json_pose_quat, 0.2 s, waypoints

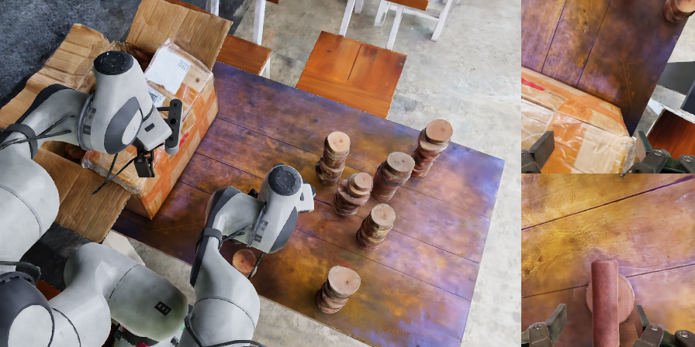R 362 150 61, 13 13 -98, -21 -96 -16, 74. L 307 431 264, -1 0 -100, -92 -40 1, 88. Camera -108 -40 1269, 43 19 -88, 41 -91 0
{"right": {"position": [0.362, 0.150, 0.061], "rotation": [0.075, -0.989, 0.113, -0.057], "gripper": 0.074}, "left": {"position": [0.307, 0.431, 0.264], "rotation": [0.003, 0.836, -0.548, -0.002], "gripper": 0.088}}

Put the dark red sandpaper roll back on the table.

{"right": {"position": [0.363, 0.151, 0.077], "rotation": [-0.002, -0.997, 0.080, 0.003]}, "left": {"rotation": [0.004, 0.835, -0.550, -0.003], "gripper": 0.087}}
